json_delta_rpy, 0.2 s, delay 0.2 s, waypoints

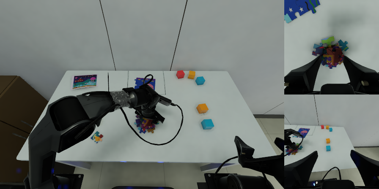R 106 -334 251, 84 -15 -51, -10 -99 13, 100. L 280 -24 41, 1 -1 -100, -51 -86 0, 67. Camera 9 0 617, 60 1 -80, 0 -100 -1

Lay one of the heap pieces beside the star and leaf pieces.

{"right": {"position": {"x": 0.0, "y": -0.1, "z": 0.1}}, "left": {"position": {"x": -0.2, "y": 0.7, "z": -11.3}, "rotation": {"roll": 0.4, "pitch": 0.6, "yaw": -0.5}}}
